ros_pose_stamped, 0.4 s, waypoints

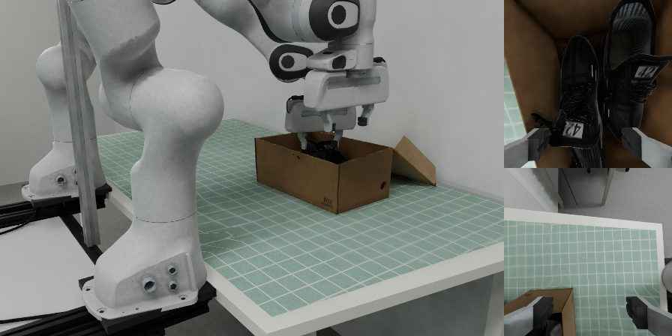R 380 -354 252, 1 0 -100, -100 1 -1, 78. L 514 -127 141, -7 -9 -99, 99 -13 -6, 77. Camera -307 -1040 454, 53 80 -30, 83 -55 0
right_pose: {position: {x: 0.3797, y: -0.3541, z: 0.2523}, orientation: {x: -0.705, y: 0.709, z: -0.003, w: 0.000}}
right_gripper: {position: 0.0778}
left_pose: {position: {x: 0.5142, y: -0.1275, z: 0.1413}, orientation: {x: 0.750, y: 0.659, z: -0.057, w: 0.012}}
left_gripper: {position: 0.0774}

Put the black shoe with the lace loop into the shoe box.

right_pose: {position: {x: 0.3797, y: -0.3542, z: 0.2523}, orientation: {x: -0.704, y: 0.710, z: -0.004, w: 0.000}}
right_gripper: {position: 0.0780}
left_pose: {position: {x: 0.5089, y: -0.1239, z: 0.2316}, orientation: {x: 0.748, y: 0.660, z: -0.062, w: 0.005}}
left_gripper: {position: 0.0780}
